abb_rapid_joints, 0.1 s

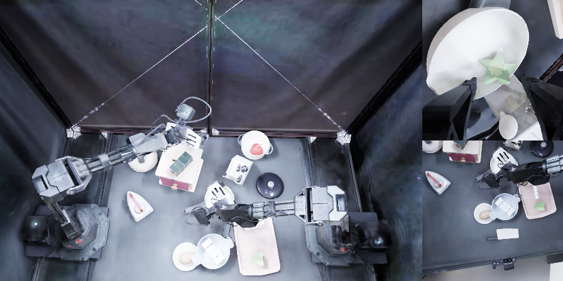R joints -5 22 15 -43 57 -11, 154 -61 47, 57 1 -82, 69 53 49, 56. L joints 36 10 12 22 21 -45, 342 39 184, 54 -53 -66, 52 82 -24, 66. Camera -220 1 1242, 45 -1 -89, 2 -100 2
T_ROB_R: MoveAbsJ [-4.5,22.1,14.8,-42.7,56.6,-10.9], vmax, fine, tool0;
T_ROB_R: g_MoveTo 55.8;
T_ROB_L: MoveAbsJ [35.8,9.7,11.6,21.7,20.8,-45.3], vmax, fine, tool0;
T_ROB_L: g_MoveTo 66.2;

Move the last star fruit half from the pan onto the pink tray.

T_ROB_R: MoveAbsJ [-4.9,23.4,14.5,-43.2,56.0,-10.1], vmax, fine, tool0;
T_ROB_R: g_MoveTo 55.5;
T_ROB_L: g_MoveTo 67.4;
